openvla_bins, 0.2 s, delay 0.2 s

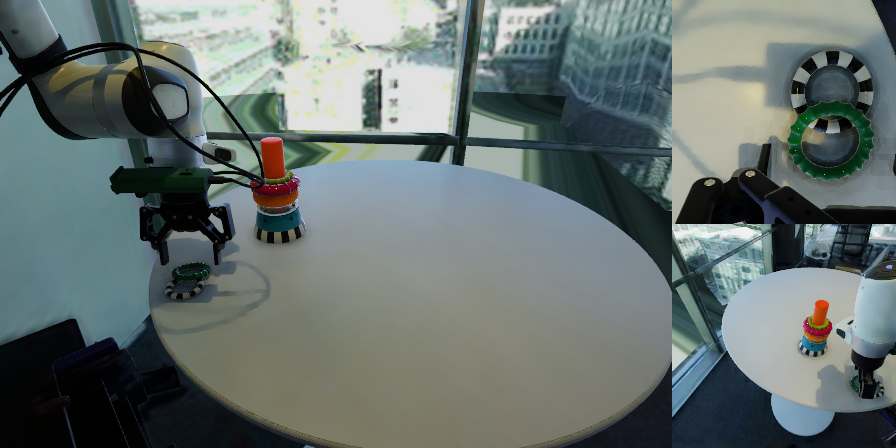R -248 69 711, 1 96 29, -100 0 1, 88. Camera 410, -2 -88 -47

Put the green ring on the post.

128 129 129 128 128 128 255
